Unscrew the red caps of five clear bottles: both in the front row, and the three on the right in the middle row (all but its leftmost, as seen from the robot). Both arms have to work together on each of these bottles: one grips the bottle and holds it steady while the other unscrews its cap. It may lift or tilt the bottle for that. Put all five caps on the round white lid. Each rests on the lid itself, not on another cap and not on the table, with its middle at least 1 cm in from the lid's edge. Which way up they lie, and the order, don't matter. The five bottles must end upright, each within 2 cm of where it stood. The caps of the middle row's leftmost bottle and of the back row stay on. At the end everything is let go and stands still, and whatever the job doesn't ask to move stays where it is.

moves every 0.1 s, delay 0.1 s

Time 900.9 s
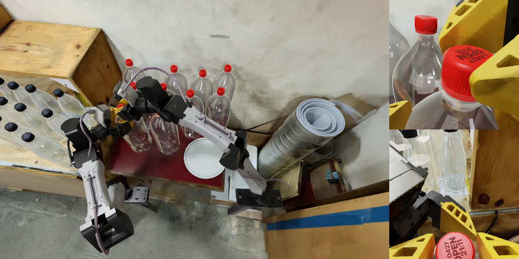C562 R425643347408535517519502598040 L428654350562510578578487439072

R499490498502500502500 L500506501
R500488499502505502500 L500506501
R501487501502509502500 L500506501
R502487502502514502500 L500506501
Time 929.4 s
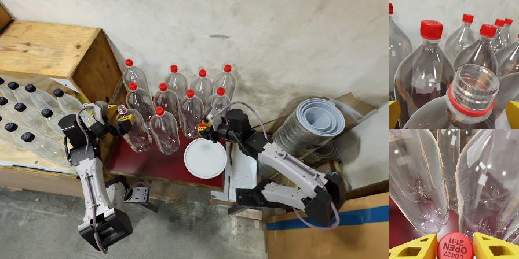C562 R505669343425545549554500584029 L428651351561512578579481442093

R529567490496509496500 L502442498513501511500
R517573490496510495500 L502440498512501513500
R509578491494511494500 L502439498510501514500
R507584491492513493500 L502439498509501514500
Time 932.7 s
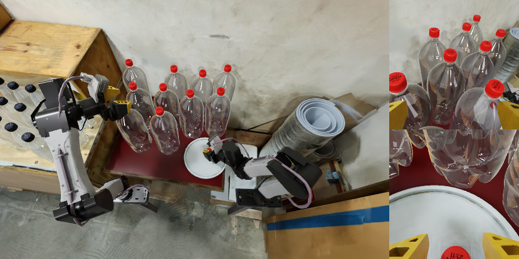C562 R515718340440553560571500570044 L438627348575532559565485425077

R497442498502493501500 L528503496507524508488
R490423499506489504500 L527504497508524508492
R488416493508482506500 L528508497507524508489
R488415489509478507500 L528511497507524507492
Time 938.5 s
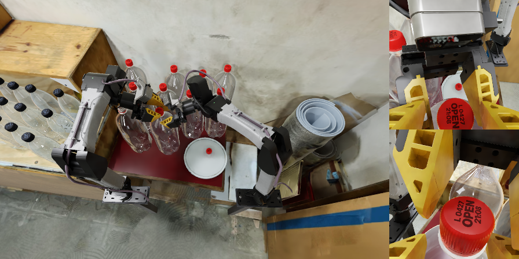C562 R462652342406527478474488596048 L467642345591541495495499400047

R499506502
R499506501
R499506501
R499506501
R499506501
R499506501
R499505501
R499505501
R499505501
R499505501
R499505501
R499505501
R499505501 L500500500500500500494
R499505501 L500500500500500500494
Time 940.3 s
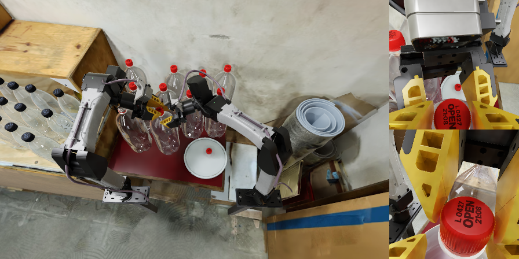C562 R462652343406527479475489596048 L467642344591541495495498400031

R499505500 L500500500499499501491
R499505500 L500499500499497501494
R499505500 L500499500498494501494
R499505499 L499500499498491501504
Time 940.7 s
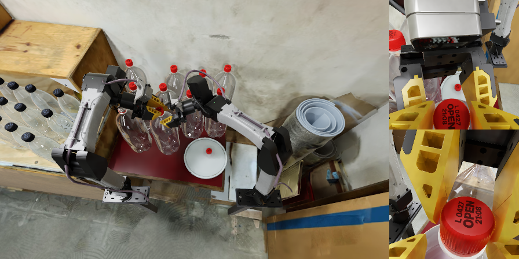C562 R462652343406527479476489596048 L467642345591541496496498400029

R499505499 L499500499497488501500
R499505499 L499501499496487502500
R499505498 L499501499495485503500
R499505499 L498502499495484503500
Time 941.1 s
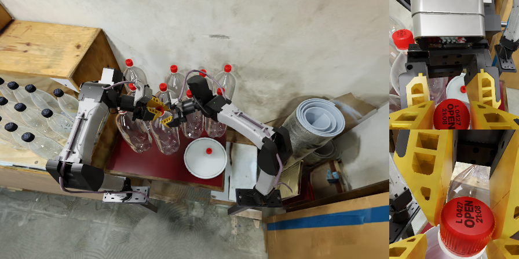C562 R462652343406527480476489596048 L467642345592539506506499400030

R498505498 L498502500495482503500
R499505498 L498503501495480502500
R499505498 L497503501495478502500
R499505498 L497503502495475502500
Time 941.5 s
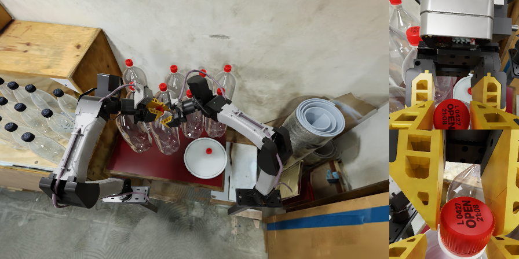C562 R462652343406527480476489596048 L467642345590539520522500402030

R499505499 L496503502495474502500
R498505499 L496503503495473502500
R498505499 L495503503495474501500
R499505500 L495503503496475500500
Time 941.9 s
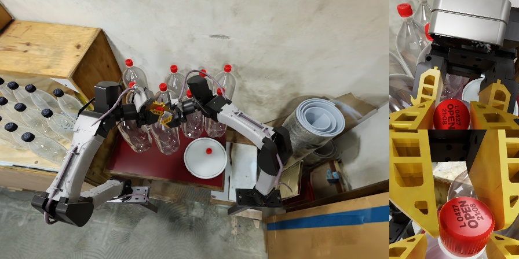C562 R462652343406527479476489596048 L467642346582541540543501410030

R499505500 L495503503496477499500
R498505500 L495503503497478499500
R498505500 L495502503497479499500
R499505500 L495502503497480499500
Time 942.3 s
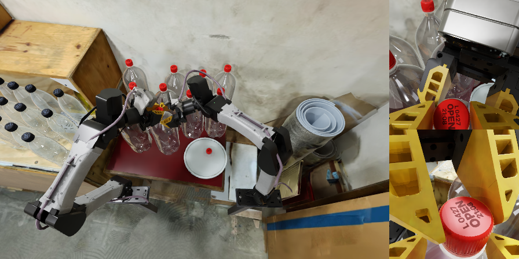C562 R462652343406527479475490596048 L467642346572541555560501420030

R499505500 L495502503498481499500
R499505500 L495502503498481499500
R499505500 L495502502498482499500
R499505501 L495502502499482498500
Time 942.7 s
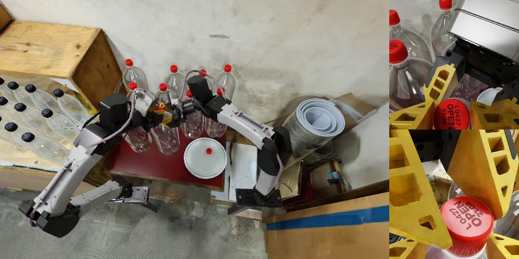C562 R462652343406527479475490596048 L466642346562542566573501431030

R499505501 L495502502499482498500
R499505501 L495502502499482498500
R498505501 L494502502499482498500
R499505501 L494502502499482498500
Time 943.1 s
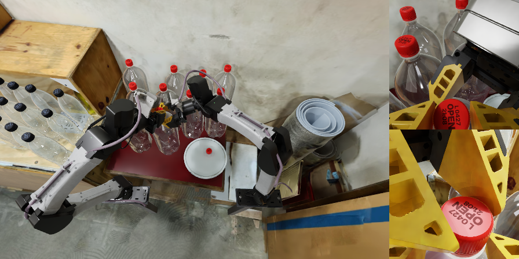C562 R462652342406527479475489596048 L466642346551542575582502443030

R499505501 L494501502499482498500
R499505502 L494500502500481497500
R499505502 L495499501500482498500
R499505502 L495499501499482498500
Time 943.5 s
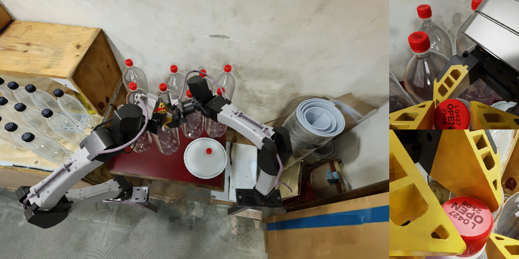C562 R462652342406527478474489596048 L465642346539541582590501456030

R499504502 L496499501499486498500
R499505502 L497499501499489498500
R499504502 L498498500499493499500
R499505502 L498496500499496500500
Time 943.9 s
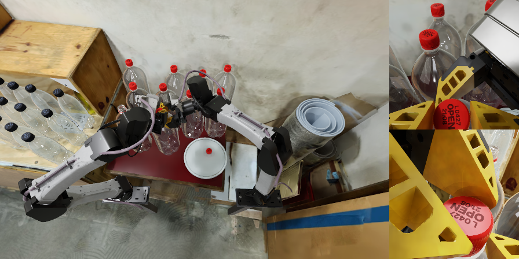C562 R462652342406527478474489596048 L465642346530540586594500467030

R499505503 L498494500
R499505502 L499491500
R499504502 L499492500
R499505502 L498492500501498498500
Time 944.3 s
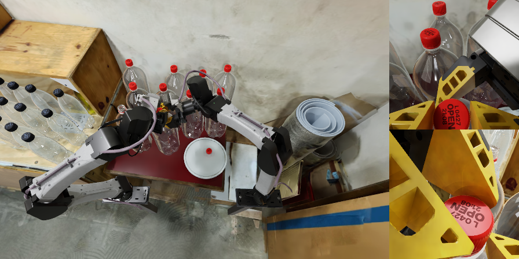C562 R462652342406527478474489596048 L465642346528542586595501468030

R499504502 L498492500501498498500
R499505502 L498492500501498498500
R499504502 L498492500501498498500
R499505503 L498492500501498498500
R499505502 L499492500502498498500
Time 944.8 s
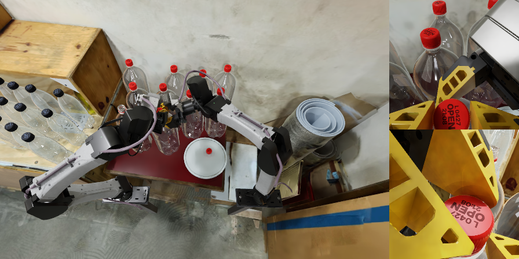C562 R462652342406527478474489596048 L465642346528543586595502468030

R499504502 L500493500502499498500
R499505502 L500494500
R499504502 L500495500
R499505502 L500495500
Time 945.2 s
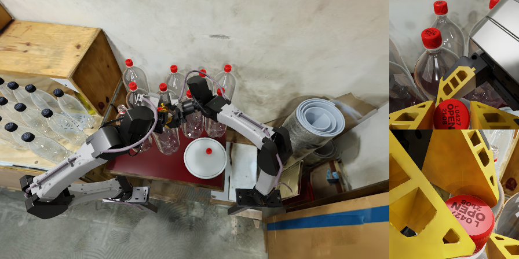C562 R462652342406527478474489596048 L465641346527543586595502469030

R499505502 L501496500
R499505502 L501497500
R499505502 L501497500
R499505502 L501497500
R499505502 L500498500
R499505502
R499505502
R499504502
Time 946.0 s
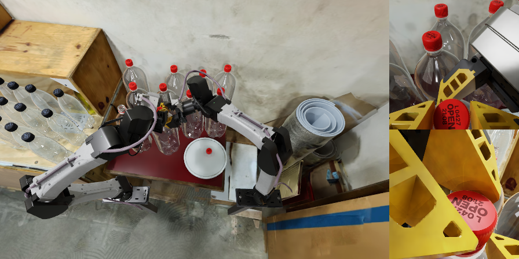C562 R462652342406527478474489596048 L465640346527542587595501470030

R499505502
R499501501 L500498500499503500500
R500499500500500500500 L500495500499506501500
L502492499499512501500
L504492498499517501500
L503492497499519501500
L502491495500519501500
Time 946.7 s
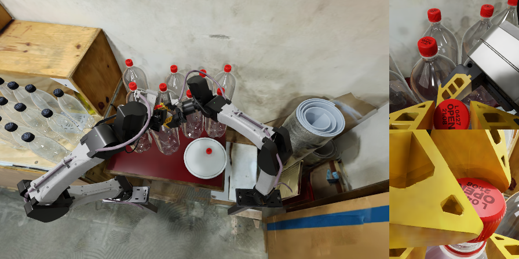C562 R462652342406527478474489596048 L466638347536542583592499461030

L499491494501517502500
L497490493501515502500
L495492493501510502500
L494495493501505502500
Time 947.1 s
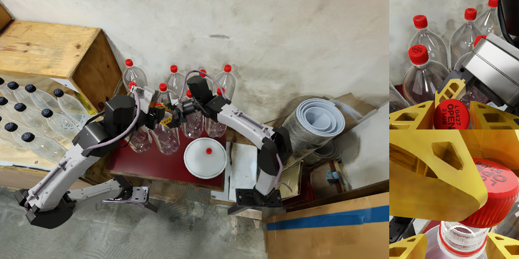C562 R462652342406527478474489596048 L466635346548541577585498448030

L495497489
L496495487
L501490477
L505485469
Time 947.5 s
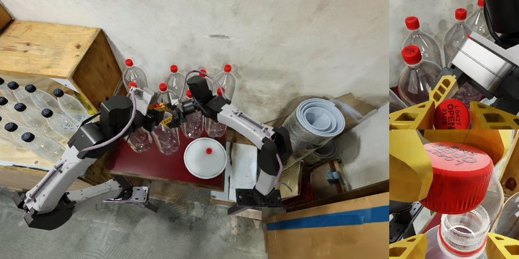C562 R462652342406527478474489596048 L467634342553542574582499443030

L515484465499501501500
L523484467498503502500
R500498501501500501514 L534491470497507503500
R499496502502500501506 L544503473496510506500
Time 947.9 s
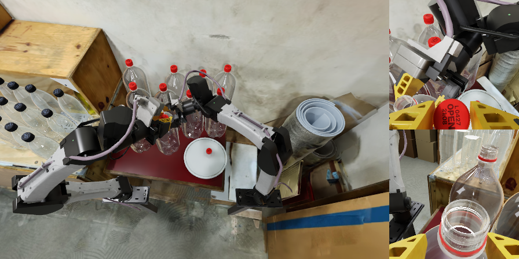C562 R462652342406527478474489596051 L476627327562542566573498432030

R499494502502500502514 L540525479496510507500
R499486502504500504509 L532540483497508506500
R500482501504500505509 L522558487497507506500
R501474501506500506500 L517574487497506507500
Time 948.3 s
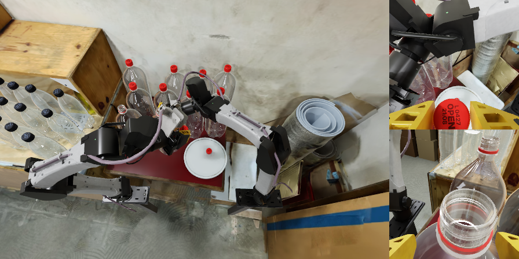C562 R461654343407528478474491596067 L492632319569546555563498422030

R502470501506500506500 L513581494497506508500
R502466500506500506500 L510582499497506507500
R502460500506500506500 L508582507498506507500
R501454501507500507500 L505583513498506508500
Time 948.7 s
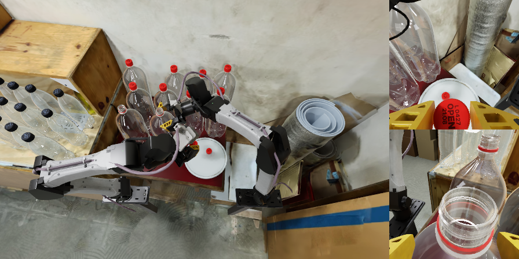C562 R461655343407529478475492596069 L500655316573548549557497418030

R501447500508499508500 L504584517499506509500
R501439498509498510500 L505586517499507510500
R502430497511498512500 L505592516498508511500
R502426496512498513500 L504593515498508511500
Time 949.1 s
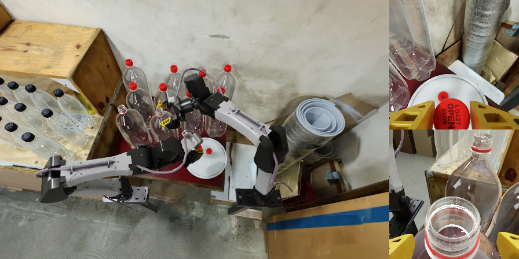C562 R461652344407532479476494597069 L505676322575548546553497416030

R503424495512497513500 L502591514497507511500
R503425494511497513500 L500591513497507511500
R505429492508497510500 L496584510497505510500
R507433490505497507500 L492578507497504510500
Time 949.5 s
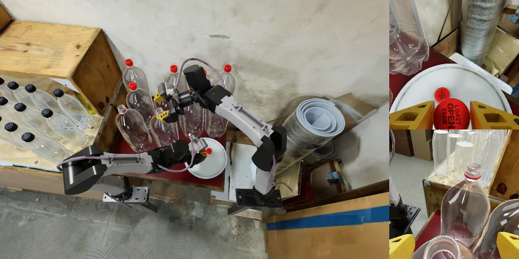C562 R460642345407530481477491597069 L510700328577550541548498412030

R507441490504497507500 L488564502498503509500
R507447490505497508500 L486553500498501508500
R507453489505497507500 L485538499498500507500
R507455489505497507500 L485529500498500507500
